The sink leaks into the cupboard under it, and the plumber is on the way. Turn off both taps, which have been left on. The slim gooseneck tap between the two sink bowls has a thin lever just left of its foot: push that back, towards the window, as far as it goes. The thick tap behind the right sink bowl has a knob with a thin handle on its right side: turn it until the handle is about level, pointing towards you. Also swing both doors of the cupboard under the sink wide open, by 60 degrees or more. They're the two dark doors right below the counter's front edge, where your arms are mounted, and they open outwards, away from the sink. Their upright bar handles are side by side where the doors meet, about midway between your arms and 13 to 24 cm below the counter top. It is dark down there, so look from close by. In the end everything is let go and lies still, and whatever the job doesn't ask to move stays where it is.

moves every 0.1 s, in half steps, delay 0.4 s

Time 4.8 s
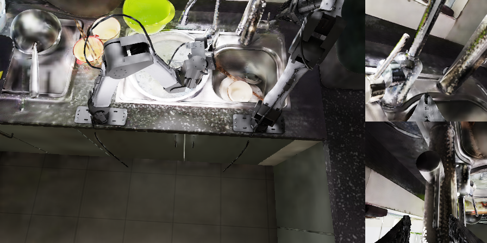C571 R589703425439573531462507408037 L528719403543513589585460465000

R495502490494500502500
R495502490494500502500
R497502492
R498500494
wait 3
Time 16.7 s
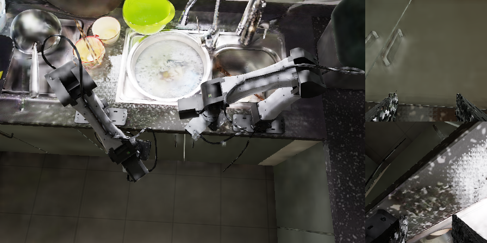C571 R523731325509599513420499560045 L462751310519591536404510526056

R440580455530432504505 L477514516511504517500
R439584467528446504500 L477512516509504517500
R433590489523468508500 L477512516509504517500
R430596504521484512500 L477512516509504517500
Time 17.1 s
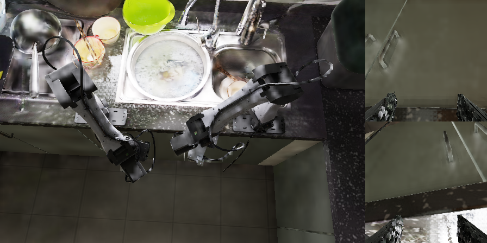C571 R520745315510594532402503521054 L461751311519591537404508528056

R435596519517496517500 L477512516509504517500
R438594527513502517500 L479512516509504517500
R446584532510504519500 L481512516509502515500
R451576538507504517500 L481510516509502513500
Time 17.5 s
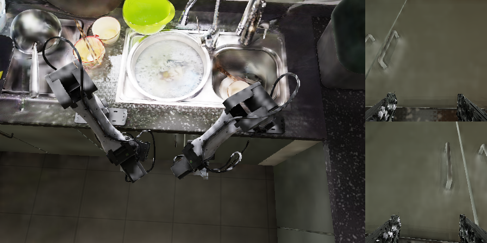C571 R518761311509589545400509503056 L461751311519591537405508529056

R457562538505502518500 L483508515509502511500
R467554537505498516500 L483508515509502511500
R475540534505496512500 L483508515509502511500
R478530530507494509500 L483508515509502511500
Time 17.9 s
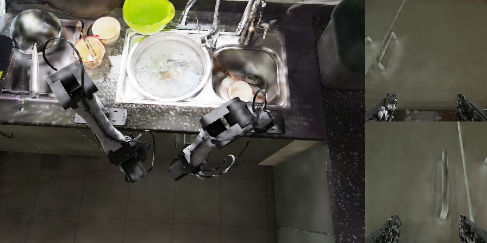C571 R515775315509587549400508505056 L460752311517591537405506530056

R478518524507494507500 L483508515509502511500
R480510522507494507500 L483508515509502511500
R484506521508494505500 L485506513509500511500
R486504523508494505500 L487502511507500507500
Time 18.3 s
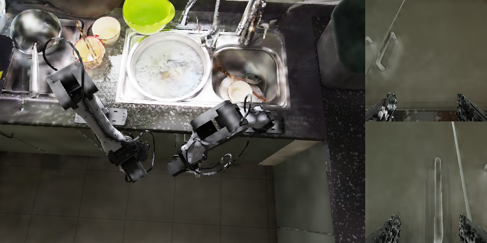C571 R514782318507588548400504508056 L460752311517591537405506530056

R488504523508494503500 L491500509504500506500
R488502523508496503500 L495498506
R488502523508496503500 L495498506
R488502521508496503500 L495498506
